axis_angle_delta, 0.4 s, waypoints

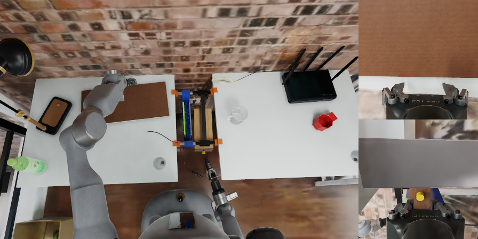R 328 -154 -90, 96 28 0, 0 -1 -100, 35. L 769 285 16, 46 4 -89, -8 100 0, 86. Camera 168 5 1148, 31 -1 -95, -4 -100 0

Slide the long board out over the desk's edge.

right position: 0.0 0.0 0.0; gripper: 3.4
left position: -1.6 0.0 -0.7; rotation: -0.07 -0.96 -0.28 0.3; gripper: 8.6
